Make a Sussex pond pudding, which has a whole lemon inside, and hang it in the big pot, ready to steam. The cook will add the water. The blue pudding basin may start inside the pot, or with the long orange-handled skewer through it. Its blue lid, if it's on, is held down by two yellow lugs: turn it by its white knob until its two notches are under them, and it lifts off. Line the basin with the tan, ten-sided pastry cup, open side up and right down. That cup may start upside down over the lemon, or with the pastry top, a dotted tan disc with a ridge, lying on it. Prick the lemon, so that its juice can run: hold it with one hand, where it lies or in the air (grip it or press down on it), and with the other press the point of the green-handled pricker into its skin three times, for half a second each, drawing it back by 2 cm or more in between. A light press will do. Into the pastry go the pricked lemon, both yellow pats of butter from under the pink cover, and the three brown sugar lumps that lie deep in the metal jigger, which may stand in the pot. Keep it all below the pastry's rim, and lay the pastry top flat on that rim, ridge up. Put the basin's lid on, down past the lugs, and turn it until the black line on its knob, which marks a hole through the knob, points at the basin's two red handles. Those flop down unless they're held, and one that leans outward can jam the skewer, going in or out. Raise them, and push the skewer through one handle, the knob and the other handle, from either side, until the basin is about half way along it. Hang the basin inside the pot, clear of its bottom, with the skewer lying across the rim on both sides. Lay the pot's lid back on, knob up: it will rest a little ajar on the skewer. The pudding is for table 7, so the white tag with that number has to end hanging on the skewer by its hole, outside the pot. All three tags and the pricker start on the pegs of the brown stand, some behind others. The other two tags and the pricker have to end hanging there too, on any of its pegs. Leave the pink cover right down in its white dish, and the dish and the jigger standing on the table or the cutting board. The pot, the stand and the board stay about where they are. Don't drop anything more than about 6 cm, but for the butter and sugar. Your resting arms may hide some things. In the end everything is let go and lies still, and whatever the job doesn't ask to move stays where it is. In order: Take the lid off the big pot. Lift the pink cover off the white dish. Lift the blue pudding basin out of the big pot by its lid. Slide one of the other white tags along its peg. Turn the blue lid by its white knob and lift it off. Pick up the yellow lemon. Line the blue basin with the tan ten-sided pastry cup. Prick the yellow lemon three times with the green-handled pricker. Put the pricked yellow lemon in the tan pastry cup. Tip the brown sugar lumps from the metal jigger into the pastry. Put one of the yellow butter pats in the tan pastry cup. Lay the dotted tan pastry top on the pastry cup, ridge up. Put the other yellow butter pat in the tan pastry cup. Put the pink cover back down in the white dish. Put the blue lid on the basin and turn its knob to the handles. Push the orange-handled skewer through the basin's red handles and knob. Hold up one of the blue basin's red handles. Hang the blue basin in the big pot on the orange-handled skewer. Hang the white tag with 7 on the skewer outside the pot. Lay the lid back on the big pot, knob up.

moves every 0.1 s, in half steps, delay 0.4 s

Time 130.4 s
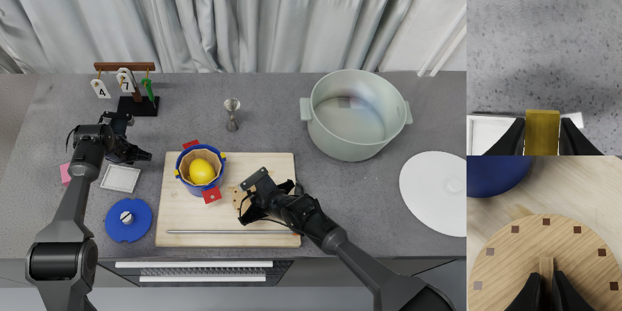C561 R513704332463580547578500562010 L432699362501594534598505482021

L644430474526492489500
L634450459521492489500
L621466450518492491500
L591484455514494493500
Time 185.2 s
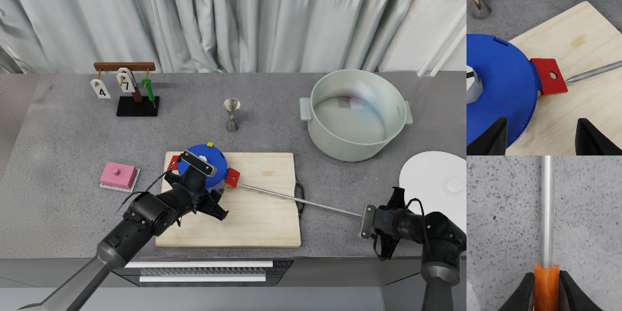C561 R585701316485590541526464590016 L488681329544568558579501439044

R500466496 L473480458546502463500
R501462493 L481480465534502471500
R501460493 L486482473527502479500
R499464494 L495486487518502486500
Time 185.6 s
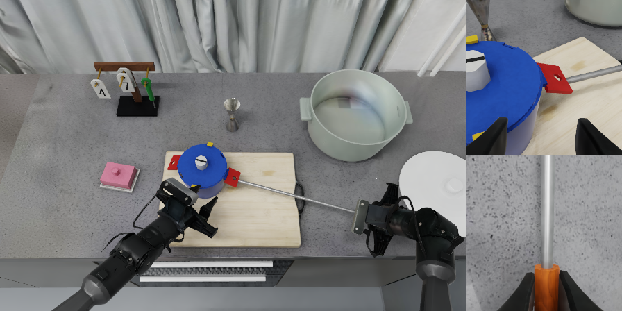C561 R583699317486590541528464589016 L484684325555539574580502440044

R498466492 L499488494511500492500
R498472492 L503492496506500495500
R498476492 L503494496504502495500
R499478494 L501496497
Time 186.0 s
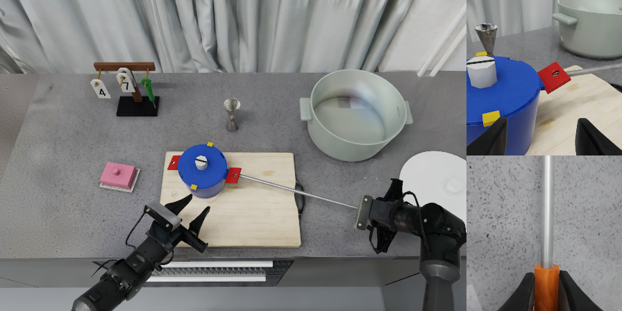C561 R582693318486590541528464589016 L481682320559521578580501439044

R497480495 L502496499
R500486496 L502496499
R502492495
R503494494
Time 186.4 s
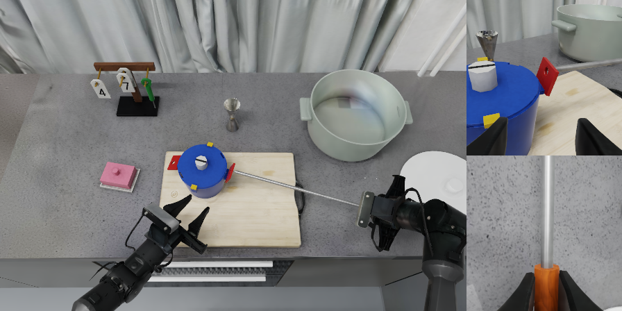C561 R582689317485590541528464589016 L481682320560519578579501439044

R503496494
R503496494
R503496496
R504498498
